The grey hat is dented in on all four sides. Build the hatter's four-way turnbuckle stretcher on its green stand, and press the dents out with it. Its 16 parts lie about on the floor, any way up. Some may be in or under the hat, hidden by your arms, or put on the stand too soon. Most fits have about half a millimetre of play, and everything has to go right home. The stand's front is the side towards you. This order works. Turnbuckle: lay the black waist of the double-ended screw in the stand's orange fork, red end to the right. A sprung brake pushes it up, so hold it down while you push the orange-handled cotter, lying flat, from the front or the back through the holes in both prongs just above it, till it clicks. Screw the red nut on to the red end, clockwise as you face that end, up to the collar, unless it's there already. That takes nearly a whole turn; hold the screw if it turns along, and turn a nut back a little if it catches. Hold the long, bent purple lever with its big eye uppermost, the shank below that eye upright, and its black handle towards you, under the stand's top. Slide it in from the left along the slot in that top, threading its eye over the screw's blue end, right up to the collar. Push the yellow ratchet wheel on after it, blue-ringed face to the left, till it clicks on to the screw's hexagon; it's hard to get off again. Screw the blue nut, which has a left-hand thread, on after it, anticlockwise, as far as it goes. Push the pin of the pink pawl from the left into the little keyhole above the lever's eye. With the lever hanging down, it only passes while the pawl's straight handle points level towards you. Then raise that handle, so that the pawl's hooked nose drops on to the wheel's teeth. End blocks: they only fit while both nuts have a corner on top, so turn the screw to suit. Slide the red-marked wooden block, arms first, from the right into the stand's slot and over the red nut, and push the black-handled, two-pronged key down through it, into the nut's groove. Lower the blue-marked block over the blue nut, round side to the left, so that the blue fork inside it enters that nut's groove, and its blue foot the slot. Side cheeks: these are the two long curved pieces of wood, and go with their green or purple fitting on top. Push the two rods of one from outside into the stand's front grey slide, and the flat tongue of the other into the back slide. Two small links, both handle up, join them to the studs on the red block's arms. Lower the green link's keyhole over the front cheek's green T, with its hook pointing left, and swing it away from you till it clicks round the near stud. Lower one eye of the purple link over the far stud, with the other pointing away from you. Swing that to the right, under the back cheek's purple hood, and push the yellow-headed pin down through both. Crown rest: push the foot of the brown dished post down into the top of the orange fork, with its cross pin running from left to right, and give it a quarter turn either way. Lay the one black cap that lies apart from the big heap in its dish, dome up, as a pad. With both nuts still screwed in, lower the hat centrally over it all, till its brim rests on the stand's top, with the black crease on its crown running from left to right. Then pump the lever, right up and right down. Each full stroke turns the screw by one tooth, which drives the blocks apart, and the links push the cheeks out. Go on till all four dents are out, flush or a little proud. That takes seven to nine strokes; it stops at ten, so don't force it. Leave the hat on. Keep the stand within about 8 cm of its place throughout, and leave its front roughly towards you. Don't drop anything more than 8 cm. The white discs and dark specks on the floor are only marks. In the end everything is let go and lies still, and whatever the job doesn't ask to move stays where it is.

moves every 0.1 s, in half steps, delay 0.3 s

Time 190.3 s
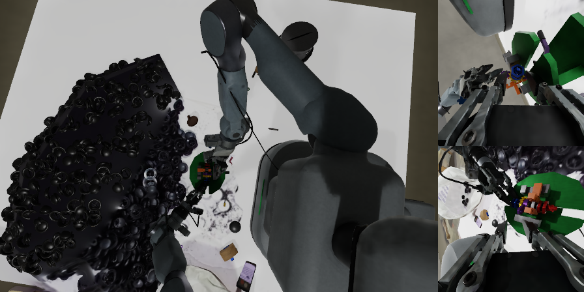C583 R496747249479577439475556579033e506611340 L485757242562524574460592503040e474659156

L487494482503492527500
L492488479503494531500
L502484489504498533500
L512486497504498536500
L513490499504498536500
L520488502504498536500
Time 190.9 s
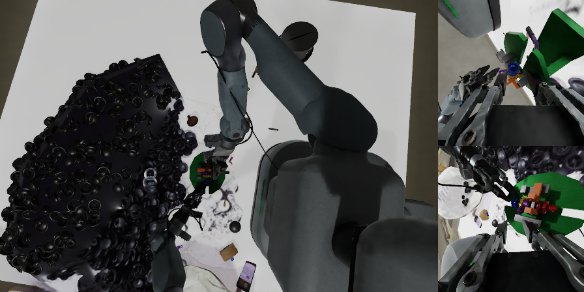C583 R496747249479577439475556579033e506611340 L481757239552535578443582501040e472651147

L517490501504498536500
L519490500503500534500
L516494499504500536500e513480461
L514492500504498536500e516486462
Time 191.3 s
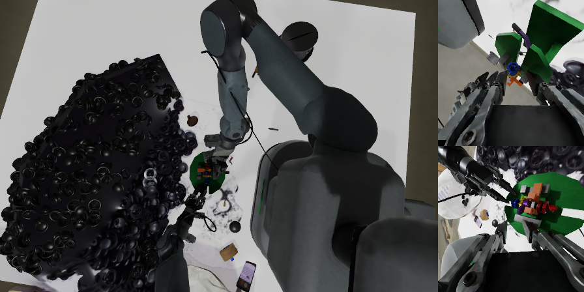C583 R496747249479577439475556579033e506611340 L481756239538547580421562501040e472642137

L514492503505496535500
L517492504505500535500
L516498499504500536500
L513496499504498536500
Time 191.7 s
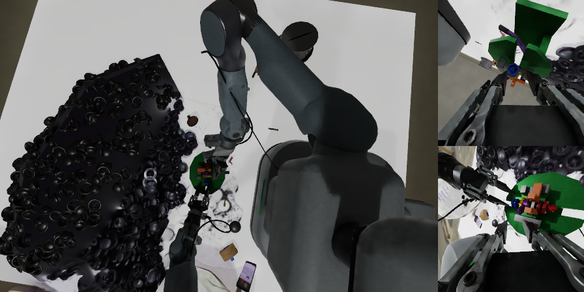C583 R496747249479577439475556579033e506611340 L482755238522555581407537500040e474637130

L516496499504498536500
L518500498504500536500e519518478
L518500498504500533500e522526479
L511502498504498533500
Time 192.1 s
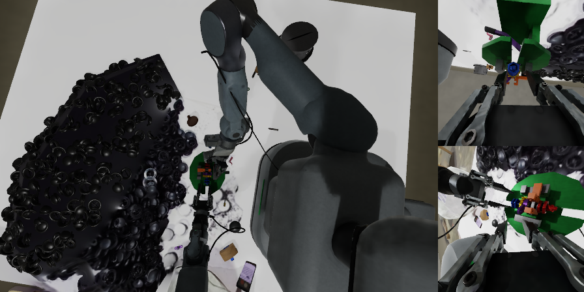C583 R496747249479577439475556579033e506611340 L482755239505556583400509499040e476637126

L510500501504500536500
L512504500502500537500
L513506499504500536500
L516506499504502536500
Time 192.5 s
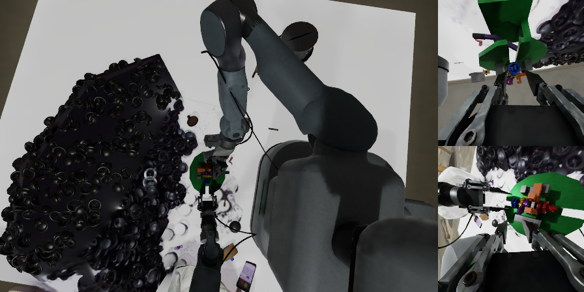C583 R496747249479577439475556579033e506611340 L483754239489553584402482499040e479641124

L511508495501500535500
L507510496501500535500e492530536
L508510497502502537500e476528560
L510512496500504538500
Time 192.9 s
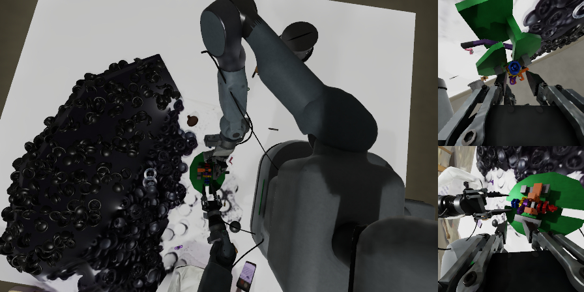C583 R496747249479577439475556579033e506611340 L484754239475545585411455498040e481647126

L508514495499504536500
L507512500500504538500e480534588
L504512502500504538500e492540581
L504514500499504522500
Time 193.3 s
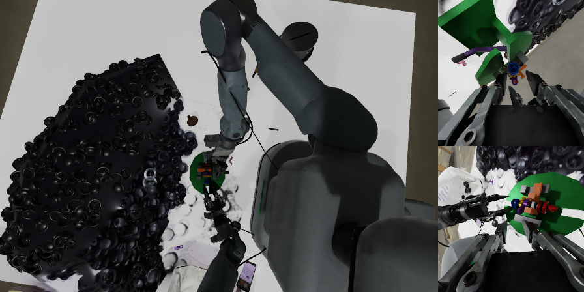C583 R496747249479577439475556579033e506611340 L484754239463535586427432496040e478654136

L502512496497502507500
L501504497
hold
hold
